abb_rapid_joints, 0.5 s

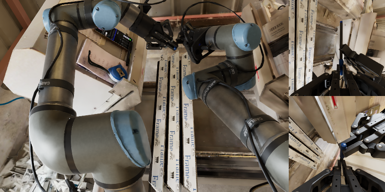R joints -67 -110 -91 -11 108 -106, 736 14 479, 61 62 -49, 28 41 87, 7. L joints -80 -117 -55 -112 44 9, 684 36 496, -2 -75 -66, 14 -66 74, 11. Camera 3 9 1060, 61 16 -78, 9 -99 -13
T_ROB_R: MoveAbsJ [-66.7,-109.7,-91.0,-10.9,107.8,-106.4], vmax, fine, tool0;
T_ROB_R: g_MoveTo 7.3;
T_ROB_L: MoveAbsJ [-80.0,-117.3,-54.7,-112.4,43.9,9.0], vmax, fine, tool0;
T_ROB_L: g_MoveTo 11.1;

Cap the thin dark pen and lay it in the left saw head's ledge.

T_ROB_R: MoveAbsJ [-66.3,-108.8,-91.9,-10.8,107.5,-106.2], vmax, fine, tool0;
T_ROB_R: g_MoveTo 0.0;
T_ROB_L: g_MoveTo 0.1;
